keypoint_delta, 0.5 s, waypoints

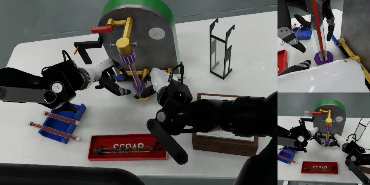R -136 637 453, -84 43 31, 39 10 91, 52, tips -42 116 190, -42 184 204, -49 122 152, -69 128 142, -89 134 133. L -169 605 454, 69 72 5, -13 5 99, 52, tips 37 87 198, 40 170 210, 44 111 154, 66 116 149, 87 119 142. Camera 714, -18 81 56, 98 22 0

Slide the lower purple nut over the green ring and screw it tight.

R525487491498500496502501507t500501500i500499500m500500500 L501500500499500506500499493t500501500i500499500
